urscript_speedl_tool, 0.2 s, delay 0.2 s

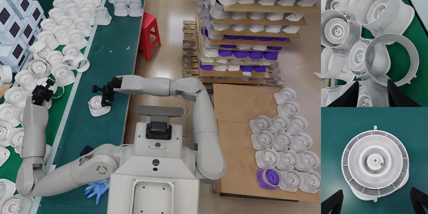R -366 1100 667, -57 82 -2, -2 1 100, 88. L -736 1058 716, -25 60 76, 75 61 -23, 37. Camera 1496, 1 87 49, 100 -1 0

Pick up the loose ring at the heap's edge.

speedl(in_tool([0.019, -0.002, 0.044, 0.01, 0.00, 0.00]), a=5) # right
rq_move(1) # right
speedl(in_tool([0.000, 0.000, 0.000, 0.00, 0.00, 0.00]), a=5) # left
rq_move(151) # left
